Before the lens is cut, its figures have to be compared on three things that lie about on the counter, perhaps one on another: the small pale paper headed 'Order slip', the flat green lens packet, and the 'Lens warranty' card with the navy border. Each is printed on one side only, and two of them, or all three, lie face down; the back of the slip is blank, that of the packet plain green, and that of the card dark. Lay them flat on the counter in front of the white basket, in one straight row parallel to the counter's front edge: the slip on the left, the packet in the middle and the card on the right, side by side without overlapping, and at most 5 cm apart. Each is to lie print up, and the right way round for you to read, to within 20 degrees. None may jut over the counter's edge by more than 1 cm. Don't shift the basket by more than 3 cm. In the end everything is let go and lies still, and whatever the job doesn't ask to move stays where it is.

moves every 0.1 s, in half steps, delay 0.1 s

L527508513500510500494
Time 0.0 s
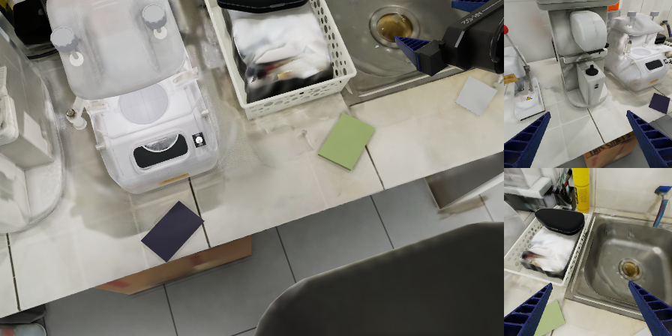C571 R559631347456559568584500555104e614633264 L398631244505527596600502494103e434573140

L553516525500518500494
L590526540501530498488
L611534549501538498488
L622536552501540496488
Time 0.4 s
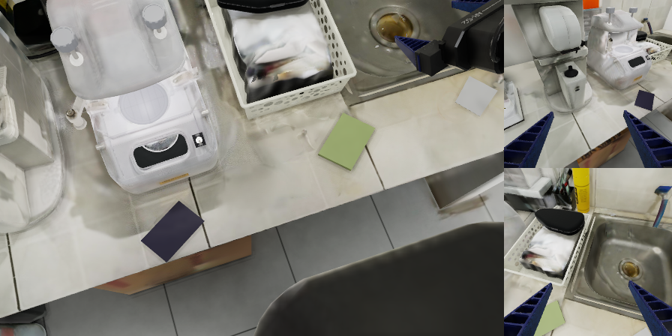C571 R559631347456559568584500555104e614633264 L417637252527527592596501472088e426575144

L622536552501540496490
L624536553503542497493
L621536554503542497500
L620536552503540497500
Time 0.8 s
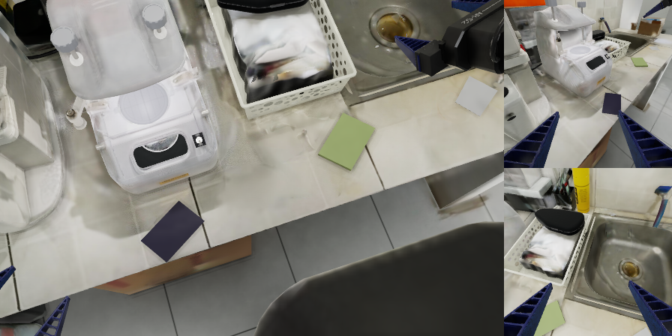C571 R559631347456559568584500555104e614633264 L439644262550526583585500448080e414581155

L620536552506540495500
L621534554506540495500
L604530551503536497500
L573520535503526499500
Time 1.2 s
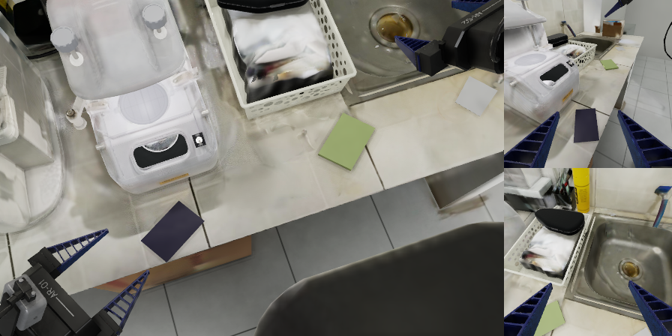C571 R559631347456559568584500555104e614633264 L462651271571521567569499427080e402591173

L582522546496512505500e483552562
L603530559489502509500
L622518565486498512500
L620518566485492516500
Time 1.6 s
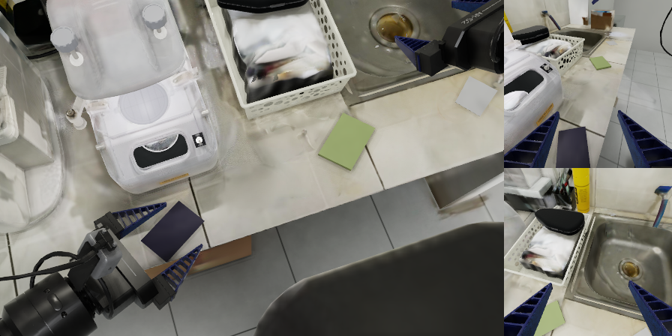C571 R559631347456559568584500555104e614633264 L480657283571531563567497426080e399601192

L622518567484490518500
L628522567480490519500e537522700
L630526567479492521500e569530703
L624520566483494520500
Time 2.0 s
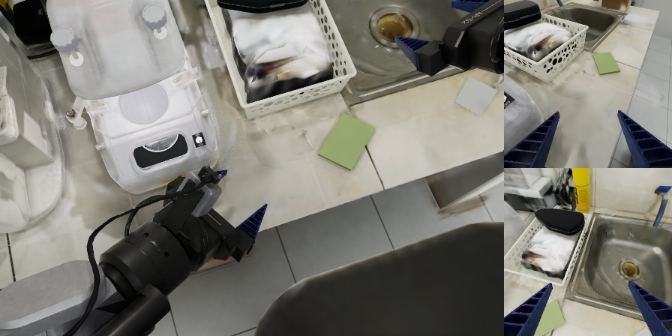C571 R559631347456559568584500555104e614633264 L504662297561548563574495433080e406606225

L610524572483488520500
L610522572484486518500
L607522573484486518500e647518608
L605522574484484518500e656512584
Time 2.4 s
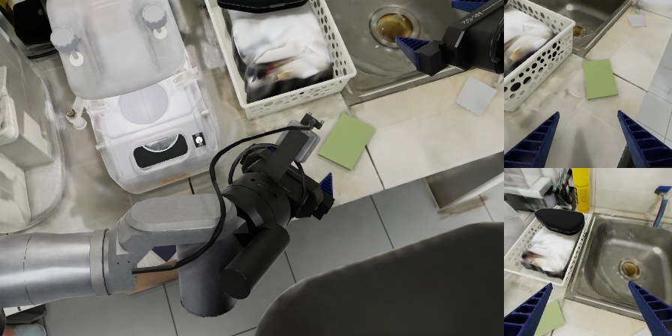C571 R559631347456559568584500555104e614633264 L530669312545566560581497441080e434610255

L587514564487486515500
L568510552492490512500
L529506534498492508500
L507500513
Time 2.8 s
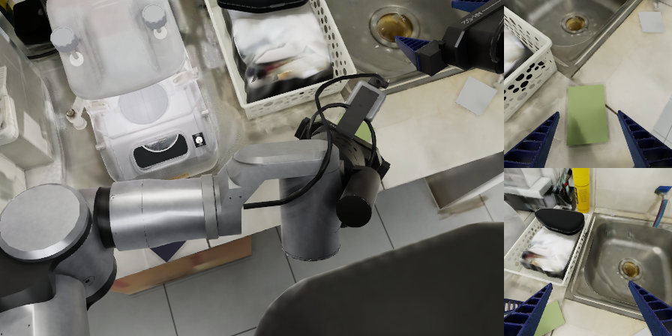C571 R559631347456559568584500555104e614633264 L542671320538572559584500446080e452610264

L494500505
hold
hold
L497510501
L497522503
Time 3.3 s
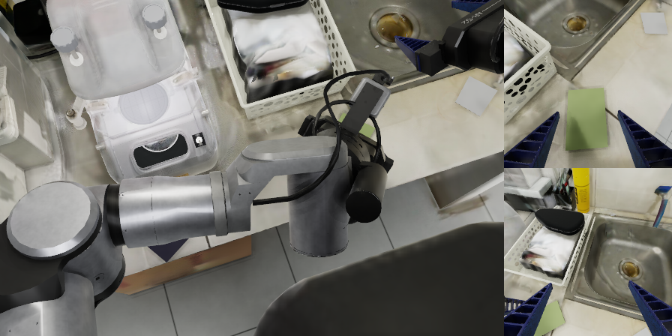C571 R559631347456559568584500555104e614633264 L541671320537571559585501447080e453611264

L497534501
L498538499
L498530499
L498520499
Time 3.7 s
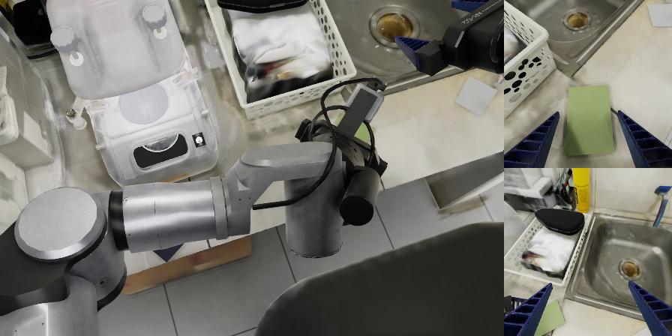C571 R559631347456559568584500555104e614633264 L540678321536572559585501447080e453613263

L500508500498500499494
L500504500498500499494
L502502501500500500488
L503500499500500500488
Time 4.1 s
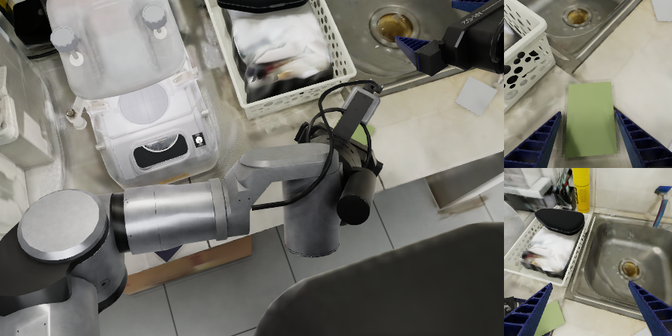C571 R559631347456559568584500555104e614633264 L540679321536572559585500447071e453614263

L503500499500500500488
L501500498500500500488
L501500498500500500488
L500500500500500500494
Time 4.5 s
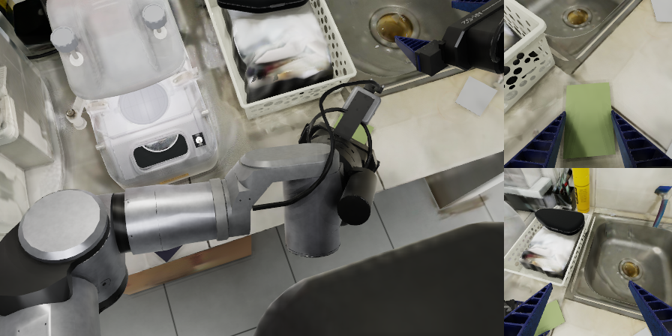C571 R559631347456559568584500555104e614633264 L540679321537572559585500447061e454614263

L500500500500500500494
L501500498500500500494
L501480498501500498504
L501460498
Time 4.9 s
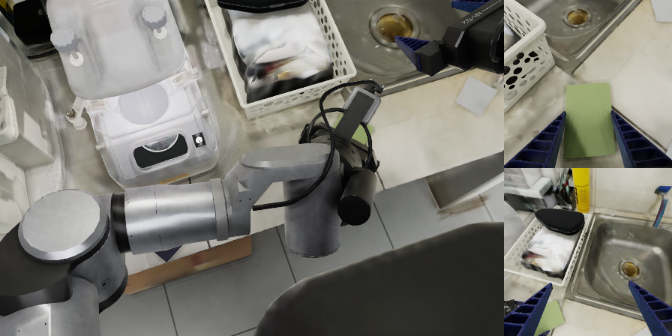C571 R559631347456559568584500555104e613634263 L540678320537572559585500447061e452613263

R484502478492498519494 L484430491499494489500
R467506458484496539494e499526462 L469414480500488479500
R451510435472494558488e487540446 L463426476499474449500
R441512419462490570488 L471444472497464422500
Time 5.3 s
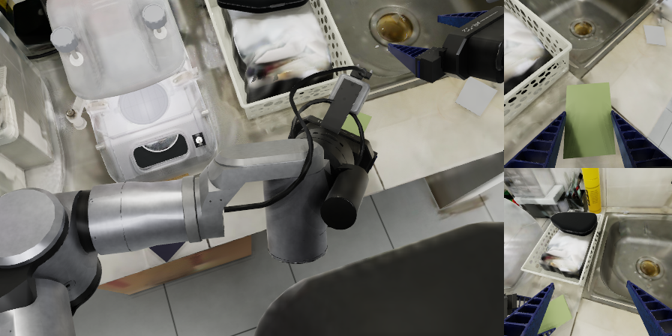C571 R552632338439553559578527556095e611638258 L535662319543564564589484457061e441615257

R437512413454488574489 L459454462488466410500e401612381
R439512414449486570495 L457446457486472410500e416608359
R437514412443480564500 L445440462482474409500
R437516412439476561500 L445438460478480407500
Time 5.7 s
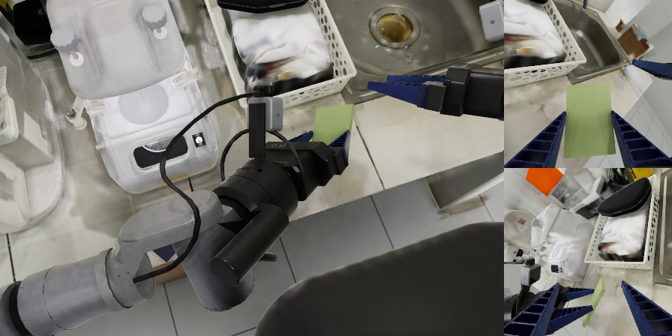C571 R538634319411531534544578544085e603648247 L526651311561535571565427480061e424631234

R435516411437472554500 L440440465478488409500
R435516411435468549500e478514470 L442442463476494409500
R447512427446470538500e495506482 L449458474479498431500
R459514443456474526500 L462470482484500449500
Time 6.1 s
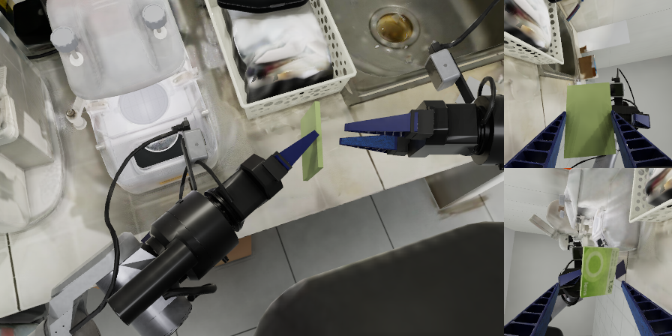C571 R524636300400503503504600506085e597652242 L515638304571503570507400498061e415636212

R478506470477486514500 L480484492493500475500
R492504491492496504500 L492500498497500495500
hold
hold
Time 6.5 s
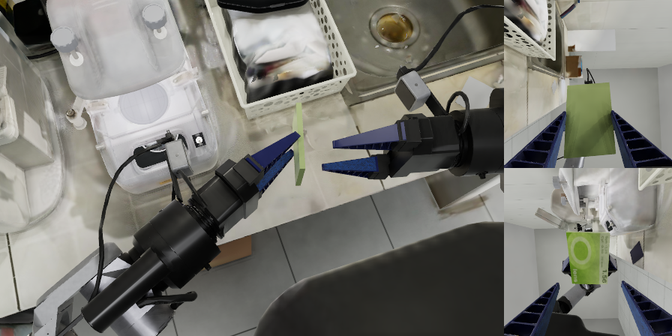C571 R522637298400500499500600500085e595653241 L513637303571500570501400500061e414635208

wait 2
R487498500
R473498498
R459498496
R453498496e501500503
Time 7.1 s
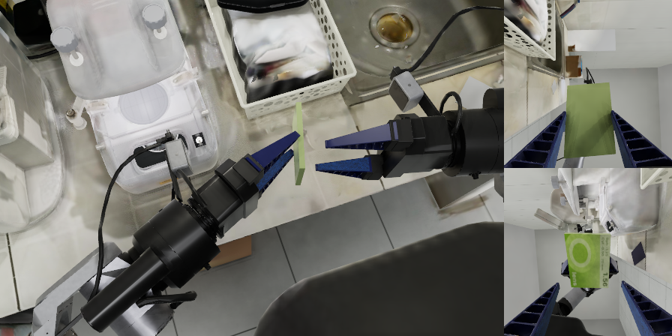C571 R518637298400500499500600499085e594653241 L513637303571500570501400500061e414635208

R461498498e509496505
R474502496
R488500498503498499494
R496498499503500499494
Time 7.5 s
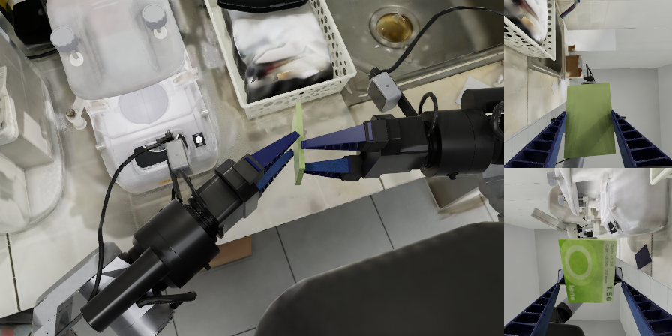C571 R512637298400500499500600500081e594653241 L513637303571500570501400500061e414635208

R498500499500500500488
R498502499500500500488
R500502500500500500488e513496500
R500500500500500500488e513496500
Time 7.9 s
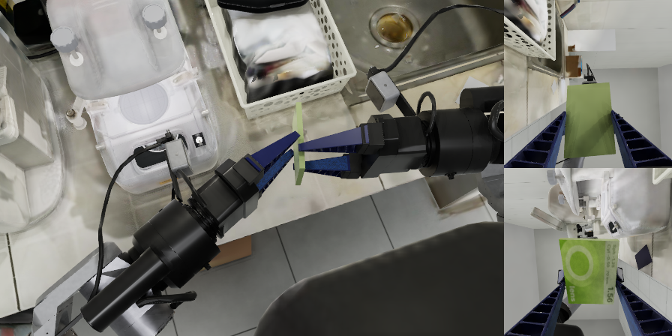C571 R512637298400500499500600500066e595653242 L513637303571500570501400500061e414635208

R500502500500500500488
R500500500500500500488
R500500500500500500494
R500500500500500500494 L499500502500500500518
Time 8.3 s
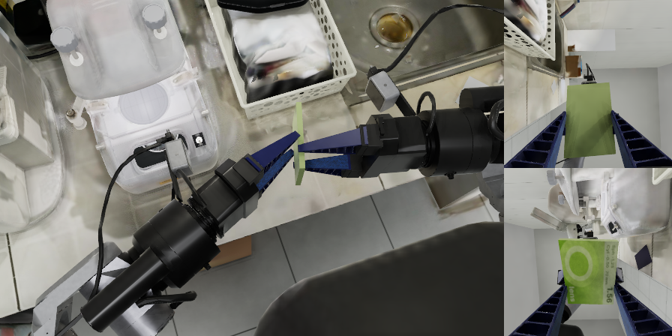C571 R512637298400500499500600500061e596652242 L513637303571500570500400500061e414635208

R500500500500500500494 L500500500500500500518
R500500500500500500504 L500500500500500500513
hold
hold
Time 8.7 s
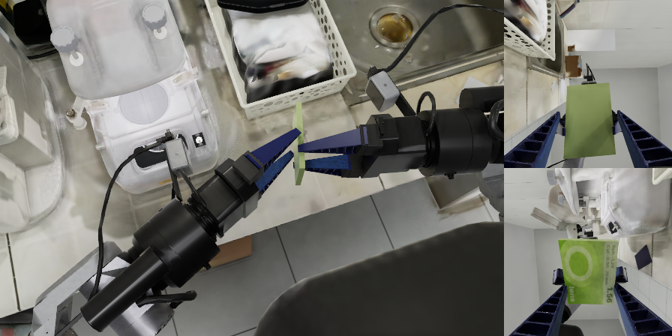C571 R512637298400500499500600500061e596652242 L513637303571500570500400500078e413634208

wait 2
L484500499
L469500499
R504508501514500488500 L465502464500506500500
R507518504528498477500 L466502427500512500500
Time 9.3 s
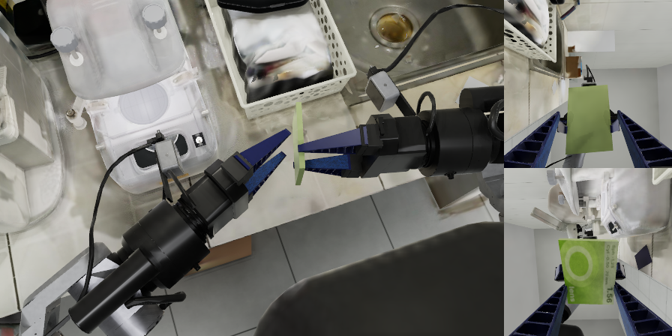C571 R512638298400506499505600506061e598651244 L507637298573500568500400499078e408627205

R511526505547494462500 L486502404500520500500
R514532509559488451500 L507500397498524499500
R515532507564480449500 L513500423500518500500
R515534507562474448500 L510498447500510500500
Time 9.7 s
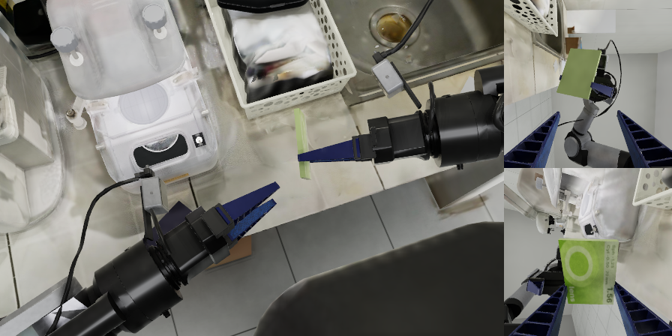C571 R515645300406535499532586541061e603646252 L507637282581500559500400500078e402617201

R517536507560468447500 L506498475
R516536509558464447500 L503500490
R516536509553458445500
R515534507548452446500e507420594
